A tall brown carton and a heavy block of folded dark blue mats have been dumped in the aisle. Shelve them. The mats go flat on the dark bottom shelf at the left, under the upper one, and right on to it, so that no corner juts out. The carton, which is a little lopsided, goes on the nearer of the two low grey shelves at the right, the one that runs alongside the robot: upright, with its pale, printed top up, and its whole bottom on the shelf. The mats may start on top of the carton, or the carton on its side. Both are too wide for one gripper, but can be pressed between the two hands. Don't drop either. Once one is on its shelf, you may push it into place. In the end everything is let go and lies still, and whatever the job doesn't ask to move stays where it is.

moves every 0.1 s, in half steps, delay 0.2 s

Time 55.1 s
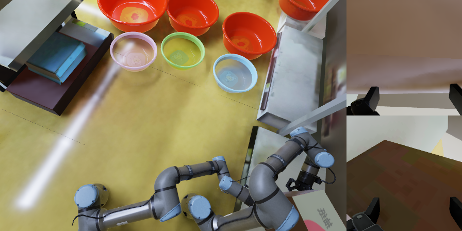C566 R701774245469545416540426446088 L669767230582487445498402520088

R496508498 L505512507
R496508498 L505512507
R496506498 L503510506
R496504498 L503508506
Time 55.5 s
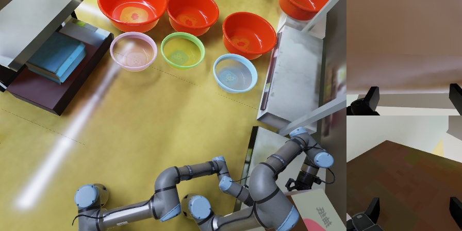C566 R701775245469545416540426446088 L669768230582487445498402520088

R496502498 L503508506
R497502496 L503506506
R497502496 L503506506
R496502498 L503506506
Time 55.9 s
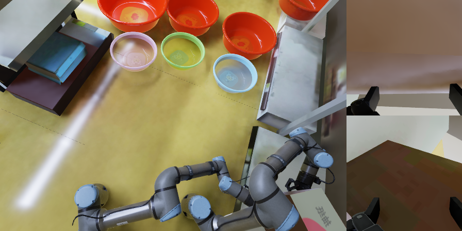C566 R701775245469545416540426446088 L669768230582487445498402520088

R496500498 L503504506
R496500498 L503504506
R496500498 L503504506
R496500498 L503504506
R496500498 L503504506
R496500498 L503504506
R504502501 L496504503
R510502503 L490502501
R525504509 L476500497
R535506513 L467492492
R543506514503494494500 L455494508
R543506510507490489500 L452498528
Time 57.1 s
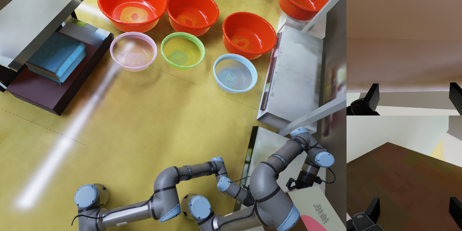C566 R704775246468545416540426446088 L667769230583488445499402520088

R551504513514484486500 L443504549
R555504513518484488500 L439506553
R557504513520484488500 L439506553
R553504513518488488500 L441504547
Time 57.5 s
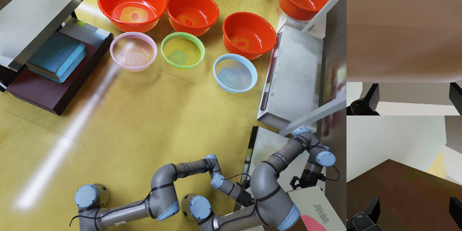C566 R711776248475550417539426445088 L659770234583488446499402520088

R539500509513490490500 L457502535
R529498506509494493500 L467502522
R514496502504496497500 L485498510
R508498501 L491498505
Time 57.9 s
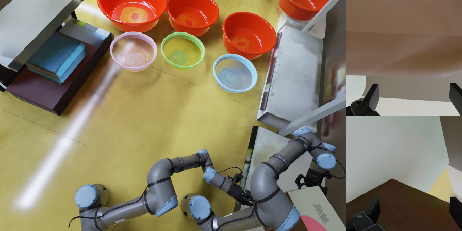C566 R721777251487561422538430440088 L648772243583488446499402520088

L500496500
L500496500
L500496500
hold
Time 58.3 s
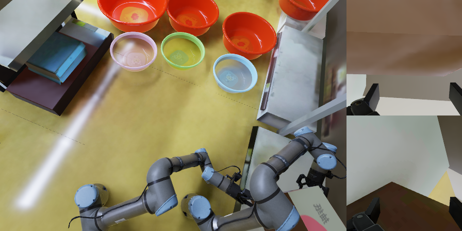C566 R722776251489562422538431439088 L647772244583488446499402520088

hold
hold
hold
hold
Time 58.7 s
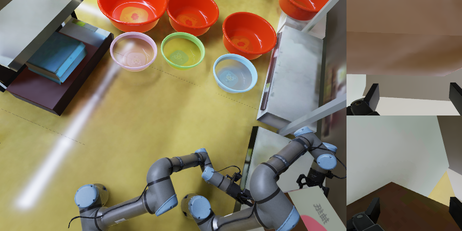C566 R722776251489562422538431439088 L647772244583488446499402520088

hold
hold
hold
hold
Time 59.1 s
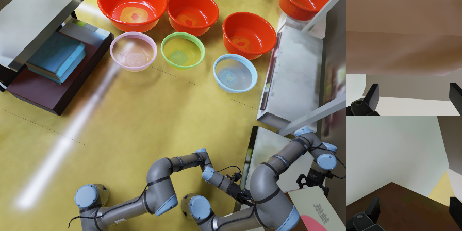C566 R722776251489562422538431439088 L647771244583488446499402520088

hold
hold
hold
hold
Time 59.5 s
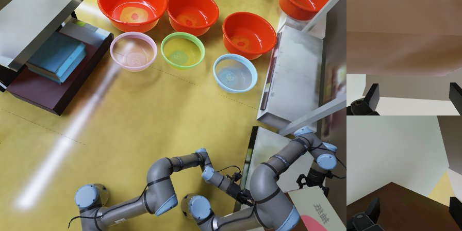C566 R722776251489562422538431439088 L647771244583488446499402520088

done
